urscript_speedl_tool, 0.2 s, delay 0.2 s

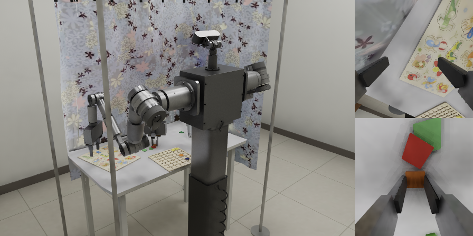R -146 855 1847, 0 100 0, -99 0 15, 23. L -460 768 1569, -3 100 1, 16 0 99, 80. Camera 868, 0 34 94, 100 0 0

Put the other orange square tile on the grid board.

speedl(in_tool([0.016, -0.028, -0.046, -0.02, 0.01, 1.04]), a=5) # right
rq_move(215) # right
speedl(in_tool([0.000, 0.000, 0.000, 0.00, 0.00, 0.00]), a=5) # left
rq_move(0) # left
